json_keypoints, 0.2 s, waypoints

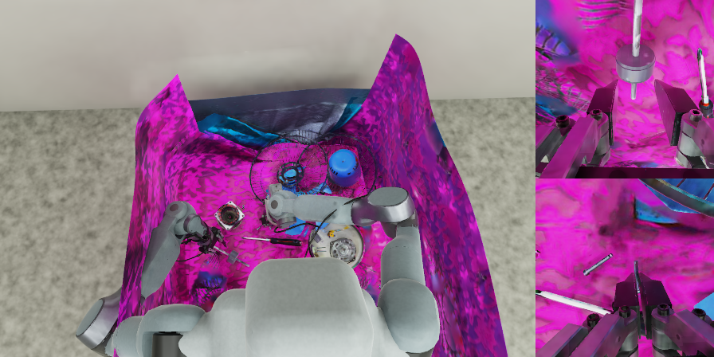R 362 27 30, 0 13 -99, 14 -98 -13, 4. L 266 196 96, -19 -32 -93, 87 -50 0, 29. Camera 36 47 1583, 31 -1 -95, -3 -100 0
{"right": {"points": [361.9, 11.0, 149.2, 360.2, 38.7, 31.9, 363.7, 15.2, 28.7]}, "left": {"points": [289.3, 235.0, 207.6, 287.7, 183.7, 96.3, 244.9, 208.5, 96.5]}}

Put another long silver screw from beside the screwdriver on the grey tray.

{"right": {"points": [357.7, 0.9, 179.6, 355.9, 26.4, 62.0, 360.7, 7.1, 59.4]}, "left": {"points": [289.6, 235.0, 207.7, 288.2, 183.6, 96.4, 245.0, 208.6, 96.6]}}
